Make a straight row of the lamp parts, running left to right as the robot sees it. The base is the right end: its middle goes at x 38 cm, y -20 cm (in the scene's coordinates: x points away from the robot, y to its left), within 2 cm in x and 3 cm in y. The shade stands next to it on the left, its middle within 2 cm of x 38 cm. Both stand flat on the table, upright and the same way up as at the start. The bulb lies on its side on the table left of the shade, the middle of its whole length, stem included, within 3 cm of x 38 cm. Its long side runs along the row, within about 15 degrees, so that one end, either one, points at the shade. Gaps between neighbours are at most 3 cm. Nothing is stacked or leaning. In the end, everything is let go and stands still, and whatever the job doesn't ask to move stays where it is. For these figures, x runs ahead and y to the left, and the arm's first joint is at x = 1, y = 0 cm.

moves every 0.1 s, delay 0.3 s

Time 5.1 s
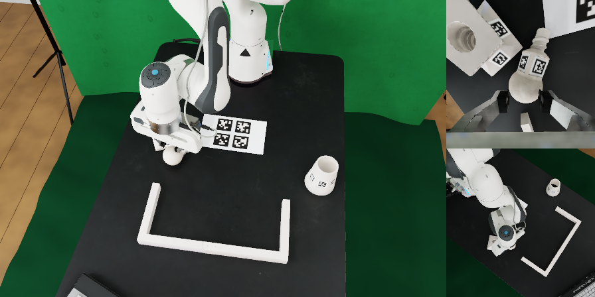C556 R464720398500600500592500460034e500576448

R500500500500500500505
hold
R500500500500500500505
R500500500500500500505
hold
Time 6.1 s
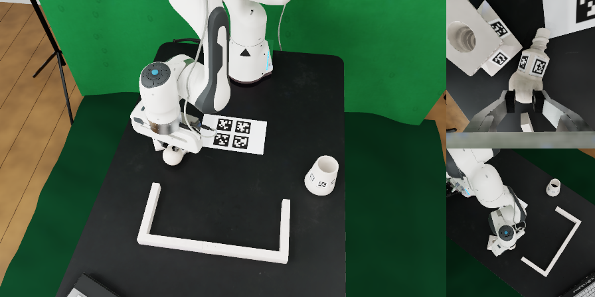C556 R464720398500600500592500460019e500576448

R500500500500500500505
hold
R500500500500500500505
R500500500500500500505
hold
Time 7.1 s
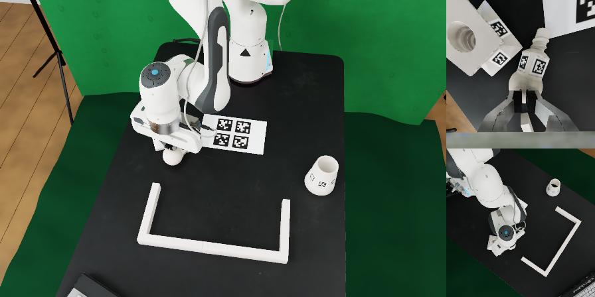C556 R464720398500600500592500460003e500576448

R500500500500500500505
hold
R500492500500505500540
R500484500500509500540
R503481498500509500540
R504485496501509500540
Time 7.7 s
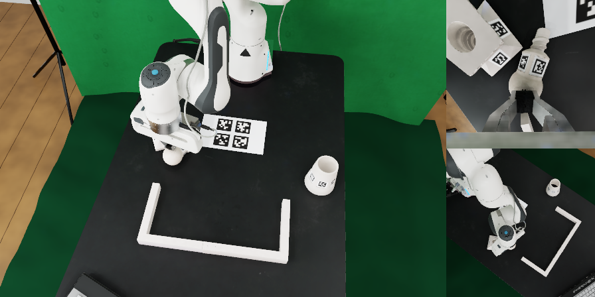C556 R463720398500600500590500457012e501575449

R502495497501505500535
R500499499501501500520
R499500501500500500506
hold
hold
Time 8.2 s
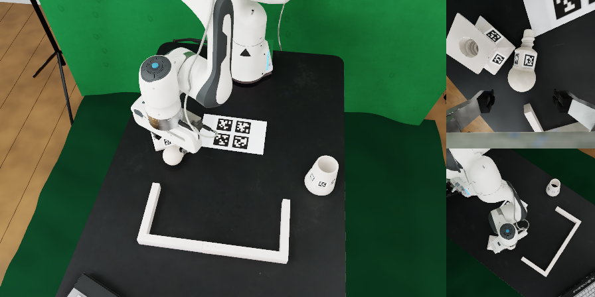C556 R464714397500600500585500447079e503573451

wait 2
R499513499
R499527499
R499536498
R499533497
R499522497499499500495
R499517499500499500495
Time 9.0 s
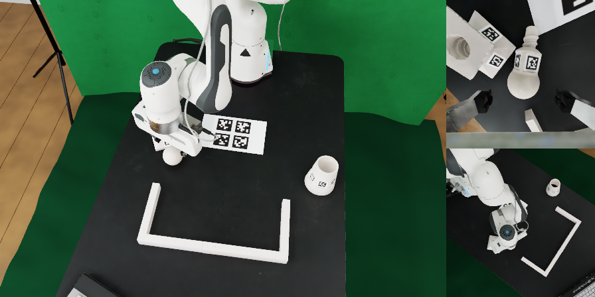C556 R464724397500600500585500447079e501577446

R500510499500500500490
R500505498500500500490
R500501498499500500490
R500501500500500499490
R500501500500501499490
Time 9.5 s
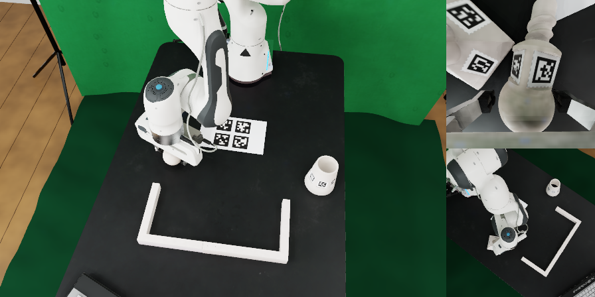C556 R464731397500600500586500448068e497583440

R500501500500501500490
R501501499500500500490
R501501499500500500495
R500501500500500500495
R500501500500500500495
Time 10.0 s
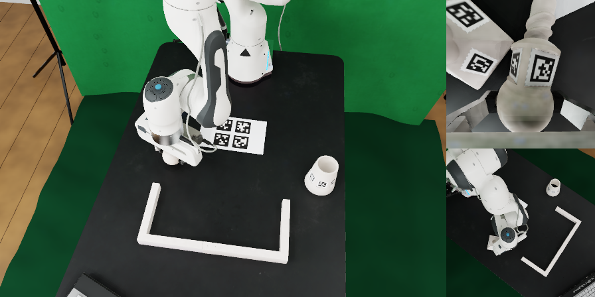C556 R464731397500600500585500448058e497582440

R500491500500500500505
R500482500
R500472501
R501469502
R500482502
R500494502
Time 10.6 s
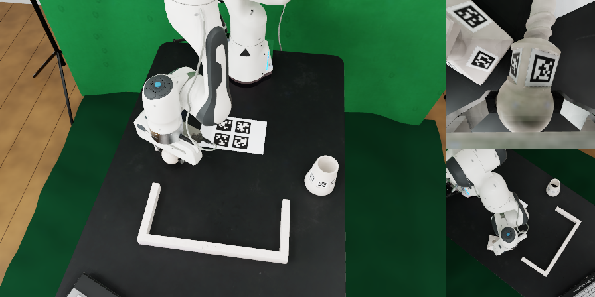C556 R464723396500600500585500448058e499580443

R500502502
hold
hold
hold
hold
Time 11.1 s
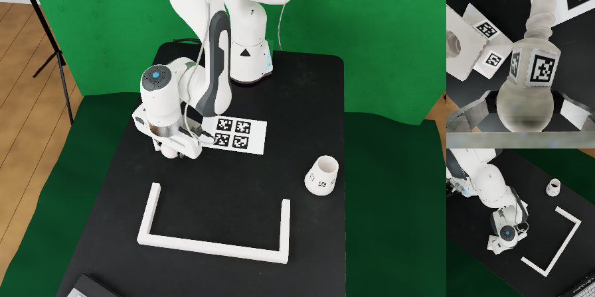C556 R464721397500600500585500448058e501576447

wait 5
R510495500500505500500
R521490499500511500500
R542491499500523500500
R553496499500533500500
R558503500500537500500
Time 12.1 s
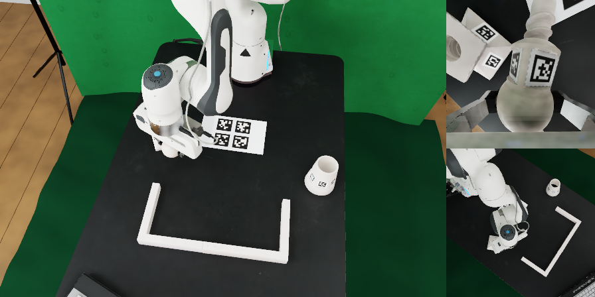C556 R468719397500600500581500441058e505575447

R554504499500539500500
R547508499500534500500
R544510498500529500500
R533517499500520501500
R524521499500512501500
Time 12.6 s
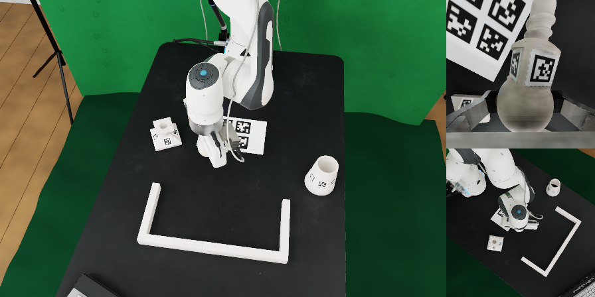C556 R498720396501600500522500402058e518574447

R509521499500506500500
R502518498
R498510498
R500506499
R502504499
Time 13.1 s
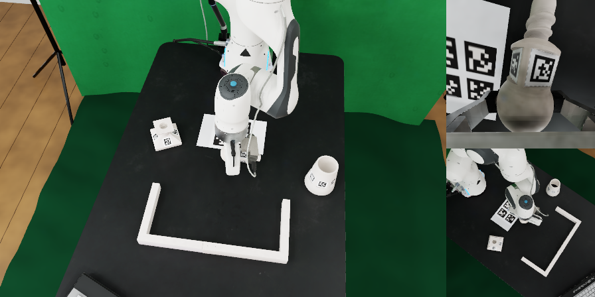C556 R506728396500600501506501400058e523577441

R500504499
R499504499500500500523
R500502499499500500523
R501502499500500500514
R500502500
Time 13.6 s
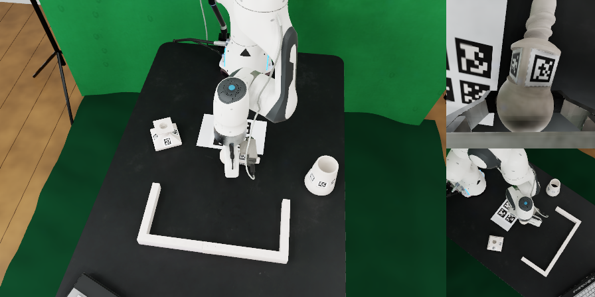C556 R506730396500600500506500400072e522579438

hold
hold
hold
hold
R500487500
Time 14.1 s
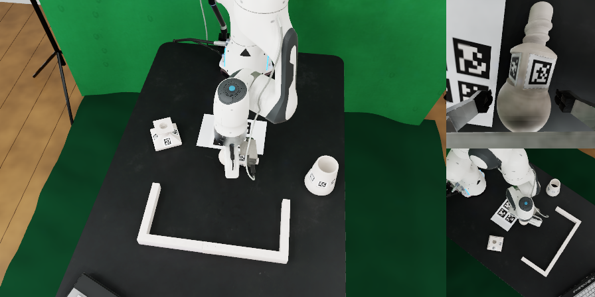C556 R506730396500600501506501400079e522578441

R500473501
R497458504500499500500
R492454508500498500500
R470463516501496500500
R455472522501494500500
R443485527500493500500
R446491527500492500500
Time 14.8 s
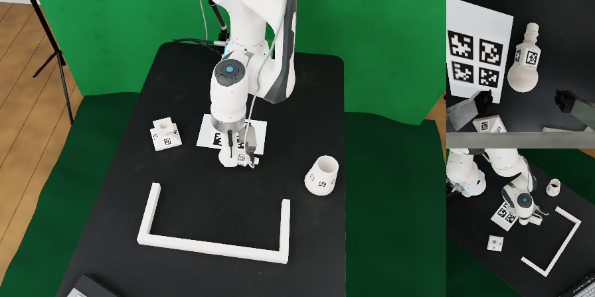C556 R502712398500600500509500400079e521569455

R446498526500492500500
R445499525501492500500
R449501523500493499500
R453503520500494499500
R468509514500496500500
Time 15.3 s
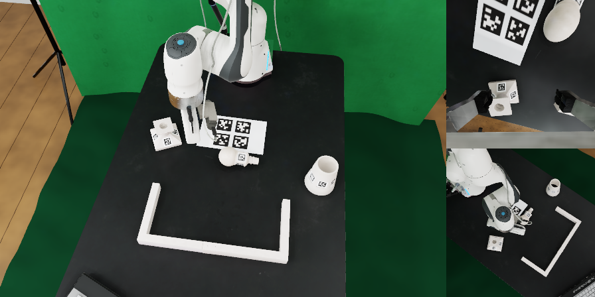C556 R469708413500600500524500403079e510566465

R480514509
R494510502
R498503500
R501498499
R502499501
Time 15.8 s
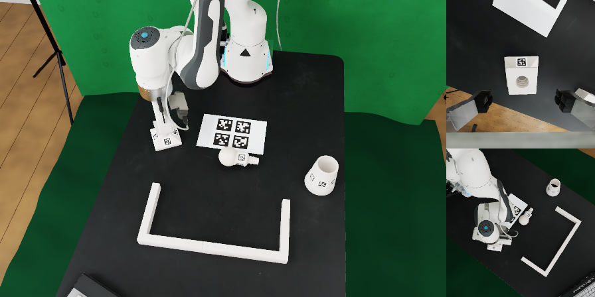C556 R456712418500600500529500404079e508568460

R501500502
hold
hold
hold
hold
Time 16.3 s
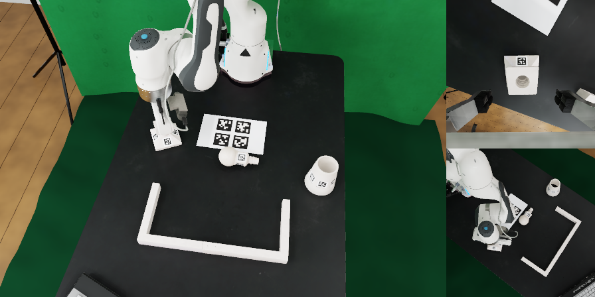C556 R456712418500600500529500404079e508569458

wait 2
R500509500
R499519500500499500500
R498526499
R499525498
R500517498500499500495
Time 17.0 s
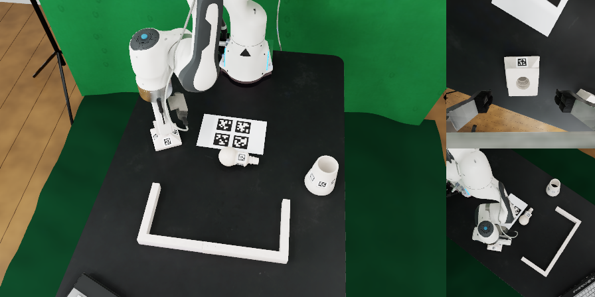C556 R456715419501600500529500404079e507570456

R499512499500499500495
R499508498500500500490
R500506499499500500490
R500503500500500500490
R499502500500500500490
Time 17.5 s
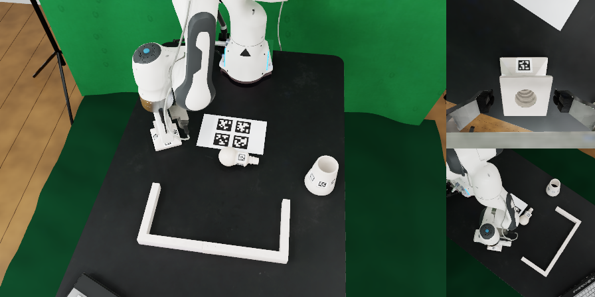C556 R456723419501600500530500405070e503575447

R500502499500500500490
R500502499500500500490
R500502499500500501490
R500501500500500501490
R500501500500500500495
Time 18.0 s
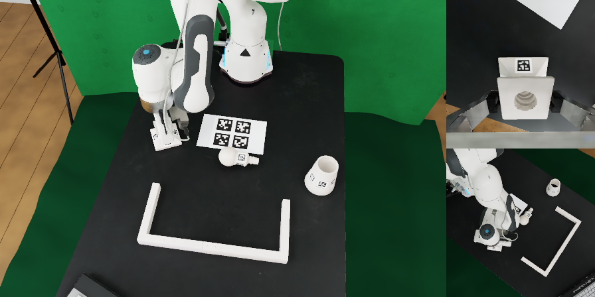C556 R456724419501600500530500405054e503576446

R501501500500500500495
R500491500500500500495
R500481500500499500505
R501471500
R502469501
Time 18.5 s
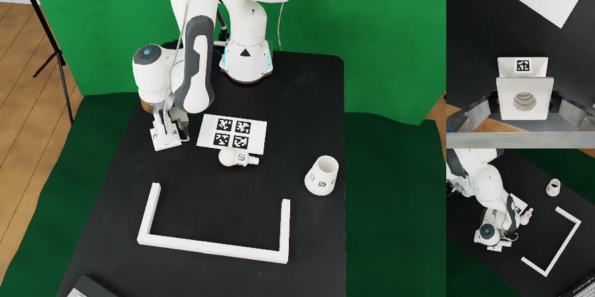C556 R456723418500600500530500405054e504575448

R500483502
R500495501
hold
hold
R500498499
